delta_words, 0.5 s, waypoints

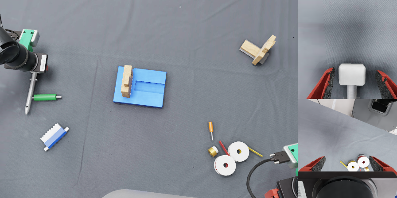R 305 727 -40, -2 99 -10, -97 -4 -23, 98. L -326 901 298, 1 99 12, 99 0 -11, 50. Camera 921, 0 97 22, 100 0 0

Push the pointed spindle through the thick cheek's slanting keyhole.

R right 0 L left 2 up 24 away 2 tipnear 1 cw 8 tipleft 1 open 1
